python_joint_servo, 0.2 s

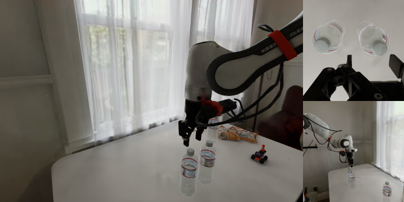R joints 10 -1 15 -126 -2 127 27, 487 222 225, 3 0 -100, 2 100 1, 64. Camera 176 628 536, 78 -55 -29, -58 -82 -1
arm.servo_j([0.173, -0.011, 0.255, -2.197, -0.027, 2.209, 0.466])
arm.gripper.move(0.064)

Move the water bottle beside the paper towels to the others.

arm.servo_j([0.131, -0.013, 0.211, -2.164, -0.018, 2.151, 0.354])
